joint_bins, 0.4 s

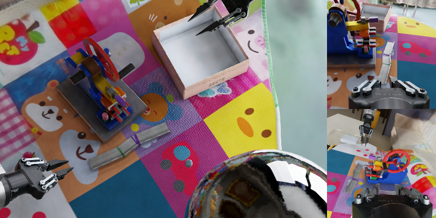R joints 17 30 -53 69 51 22 -75, 525 -203 244, 2 87 -50, 94 15 29, 35. L joints -10 -6 65 -112 -49 9 39, 373 184 122, 19 -71 -68, -96 -28 2, 19. Camera 33 93 1113, 35 -15 -92, -40 -92 0

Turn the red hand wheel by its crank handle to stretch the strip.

done
